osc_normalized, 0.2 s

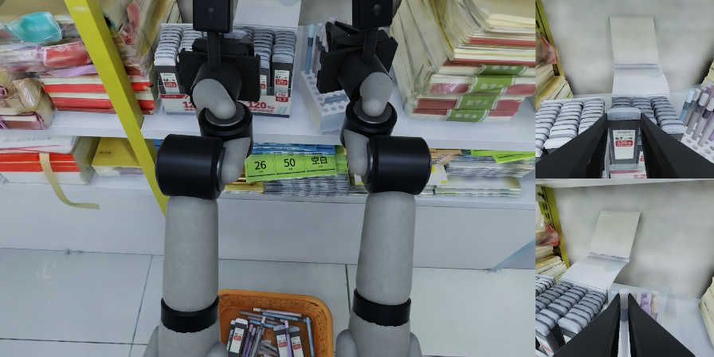R 762 -98 755, 95 31 1, 31 -95 1, 7. L 732 46 750, 99 -9 -10, -9 -100 1, 32. Base. Camera 275 -24 1078, 56 3 -83, 5 -100 0

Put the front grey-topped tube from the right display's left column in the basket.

[0.000, 0.000, 0.029, 0.000, 0.005, -0.003, 0.93, -0.005, 0.011, 0.073, 0.000, 0.003, 0.005, 0.43, 0.000, 0.000, 0.000]
